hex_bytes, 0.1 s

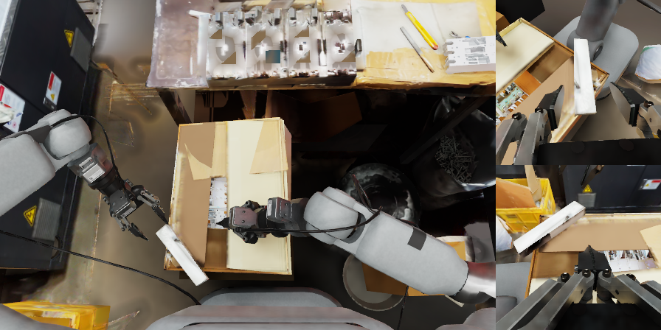R -109 865 117, -75 65 6, 8 0 100, 0. L -262 864 104, 46 71 -54, -76 0 -65, 55. Camera 846, -5 96 29, 100 5 0

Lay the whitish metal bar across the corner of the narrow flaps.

done
